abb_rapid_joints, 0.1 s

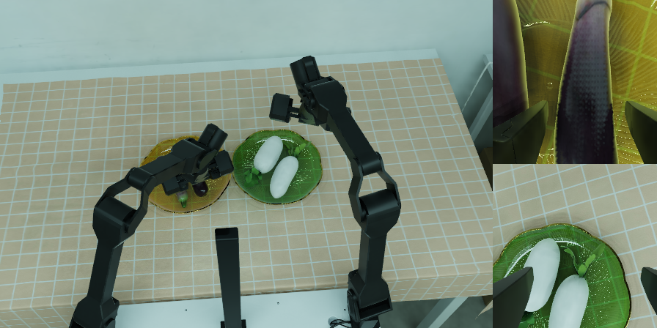R joints 14 105 102 -58 9 28, 442 -221 207, 48 -3 -88, -26 -96 -11, 74. L joints -36 123 89 -38 -16 -51, 409 66 30, 40 6 -92, 28 -96 6, 53. Camera -380 2 1250, 56 -5 -83, -9 -100 0
T_ROB_R: MoveAbsJ [14.0,105.5,101.5,-58.3,8.6,28.3], vmax, fine, tool0;
T_ROB_R: g_MoveTo 74.0;
T_ROB_L: MoveAbsJ [-36.1,123.0,88.8,-38.1,-16.0,-50.5], vmax, fine, tool0;
T_ROB_L: g_MoveTo 53.3;

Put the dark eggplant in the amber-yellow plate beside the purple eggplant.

T_ROB_R: g_MoveTo 73.8;
T_ROB_L: MoveAbsJ [-36.0,121.9,89.9,-40.3,-16.0,-50.5], vmax, fine, tool0;
T_ROB_L: g_MoveTo 51.2;
